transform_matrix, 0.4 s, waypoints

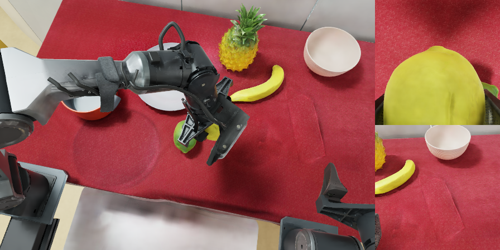R 120 -321 257, 87 -3 -49, -3 -100 1, 100. L 212 -62 129, 1 -21 -98, -91 41 -10, 60. Camera -2 -52 701, 33 7 -94, 20 -98 0
right matrix: 0.489 -0.028 0.872 0.120 -0.004 -1.000 -0.031 -0.321 0.872 0.012 -0.489 0.257; gripper: 0.100
left matrix: -0.423 -0.906 0.011 0.212 -0.887 0.412 -0.208 -0.062 0.184 -0.097 -0.978 0.129; gripper: 0.060

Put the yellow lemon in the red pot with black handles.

right matrix: 0.489 -0.029 0.872 0.121 -0.003 -1.000 -0.031 -0.321 0.872 0.012 -0.489 0.257
left matrix: -0.432 -0.901 0.046 0.241 -0.900 0.428 -0.079 0.116 0.052 -0.076 -0.996 0.137; gripper: 0.020
